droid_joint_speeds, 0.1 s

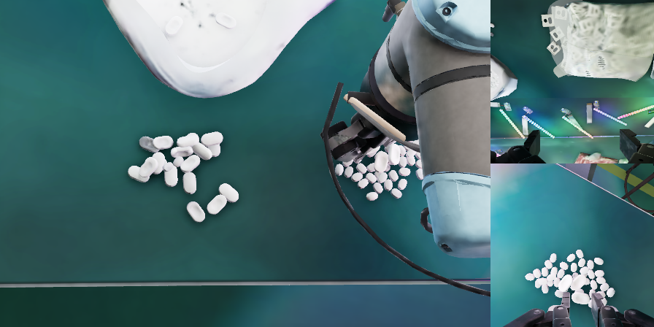R joints 94 -90 141 -141 -90 -25, 335 -150 21, 0 0 -100, -48 88 0, 28. L joints 72 -126 112 -102 -82 -17, 371 362 418, 47 0 -88, -1 100 0, 87. Camera 96 41 790, 27 -8 -96, 0 -100 9

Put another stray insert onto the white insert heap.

[0.00, 0.00, 0.00, 0.00, 0.00, 0.00, 0.71, 0.00, 0.00, 0.00, 0.00, 0.00, 0.00, 0.00]
